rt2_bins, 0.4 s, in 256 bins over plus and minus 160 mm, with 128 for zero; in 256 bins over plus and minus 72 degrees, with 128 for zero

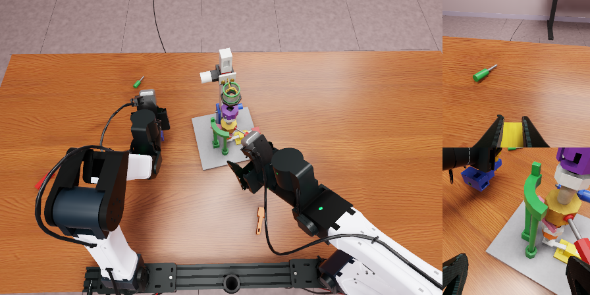R 280 -24 189, 65 57 -50, 66 -76 -1, 69. L 489 237 98, 94 13 -32, 13 -99 -1, 14. Camera 58 35 795, 37 -1 -93, -2 -100 1

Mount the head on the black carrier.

0 128 128 128 128 128 128 61 128 128 128 129 128 128 255
